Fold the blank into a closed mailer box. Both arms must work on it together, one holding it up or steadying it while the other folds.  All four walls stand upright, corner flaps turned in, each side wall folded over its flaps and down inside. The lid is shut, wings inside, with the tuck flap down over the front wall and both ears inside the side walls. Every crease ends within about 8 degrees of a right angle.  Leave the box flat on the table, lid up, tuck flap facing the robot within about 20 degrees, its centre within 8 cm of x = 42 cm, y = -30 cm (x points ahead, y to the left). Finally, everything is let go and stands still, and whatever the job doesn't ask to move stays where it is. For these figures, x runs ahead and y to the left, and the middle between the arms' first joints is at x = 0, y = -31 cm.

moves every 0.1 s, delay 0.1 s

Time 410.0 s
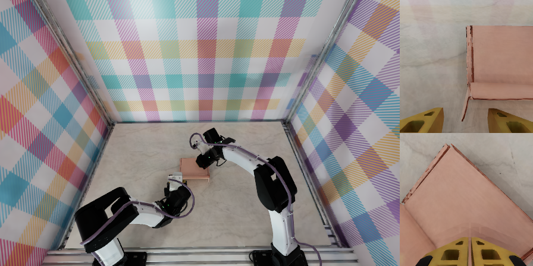C550 R496695358448584515566528570000 L471703339496545589600502503030

L501498507500499501487
L501498507500499501493
L500498507
L500498506
L499499506
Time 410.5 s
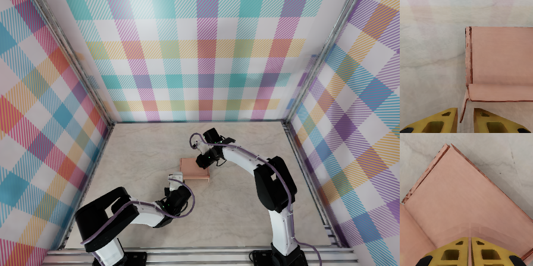C550 R496695358448584515566528570000 L472703339496545589600502503012

L499498506
L499499506
L499499506
L499498506
L499499506
L499499506
L499499506
L499498506
L499499506
L499499505
L498500504
L498500504
L498500504
L498500504
L498500504
L497501502
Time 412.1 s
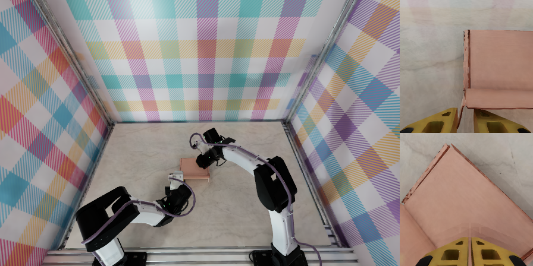C550 R496695358448584515566528570000 L472702340496544590600502504012

L498501500
L498502500
L499501500
L500501502
L502502504
L501501503
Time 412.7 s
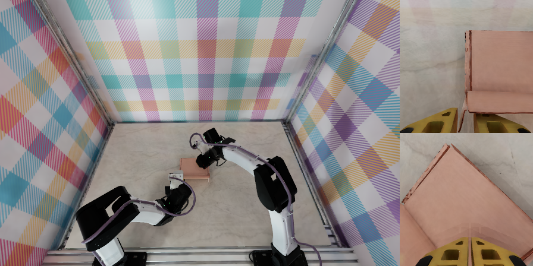C550 R496695358448584515566528570000 L472703341495545589600503504012

L500501502
L498500498
L497500496
L497500496
L497500496
L497500496
L497500496
L497500497
L497500497
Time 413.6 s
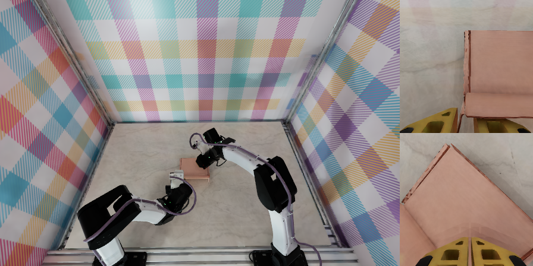C550 R496695358448584515566528570000 L472703341495545589600503504012

L498499498
L499498498
L499498498
L499498498
L499498498
L499498498
L499498498
L499497499
L501496500
